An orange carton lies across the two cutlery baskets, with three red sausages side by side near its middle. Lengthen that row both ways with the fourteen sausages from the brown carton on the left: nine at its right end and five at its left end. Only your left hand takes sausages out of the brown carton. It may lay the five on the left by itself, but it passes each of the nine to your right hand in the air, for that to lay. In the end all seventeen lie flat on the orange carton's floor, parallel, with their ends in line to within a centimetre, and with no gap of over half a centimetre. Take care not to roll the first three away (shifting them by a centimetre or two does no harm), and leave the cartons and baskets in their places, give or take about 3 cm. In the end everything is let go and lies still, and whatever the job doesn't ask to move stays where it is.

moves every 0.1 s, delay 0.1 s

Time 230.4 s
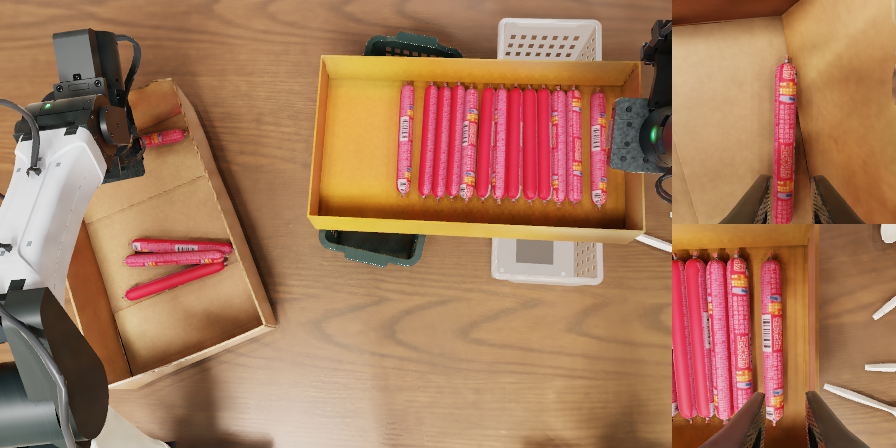C576 R564675310502594534600501491020 L408699323464589527482465592021

L495533508497504496500
L496530507497504496500
L500524506498504496500
L503520505498504497500
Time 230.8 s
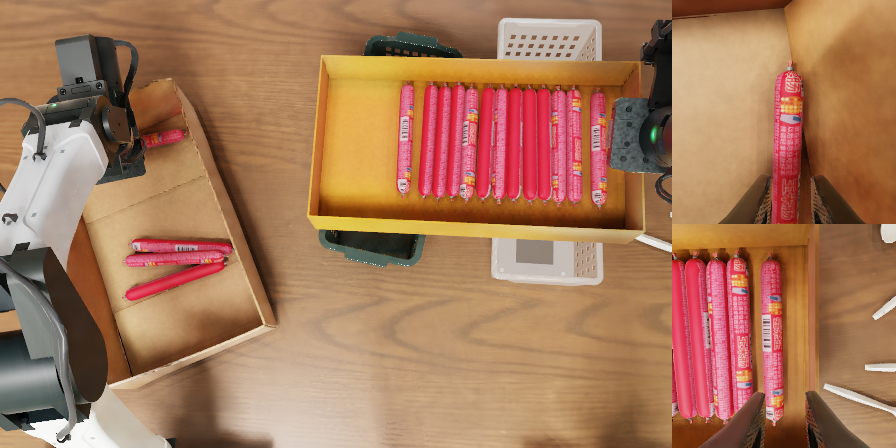C576 R564675310502594534600501491020 L405709325466590525482467593021

L504517504498503497500
L504512503498503498500
L504510503499503498500
L503508505500503498500
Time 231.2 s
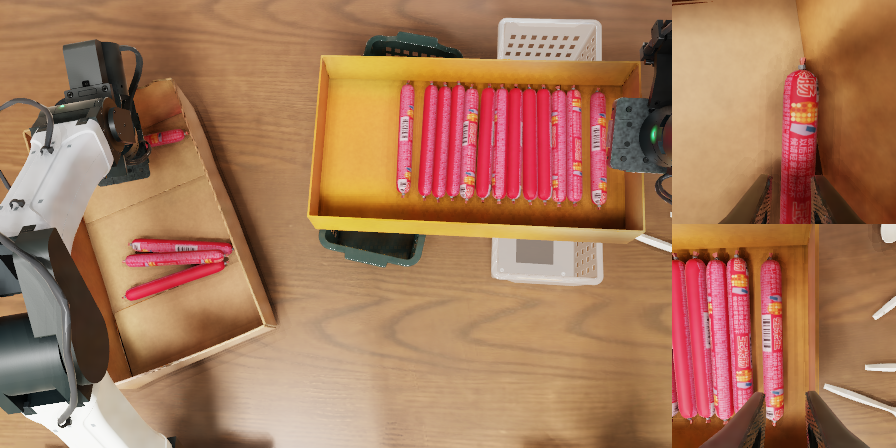C576 R564675310502594534600501491020 L405714326467591524482469593021

L504509504499503498500
L504511503499503498500
L504511504499503498500
L504509503499503498500
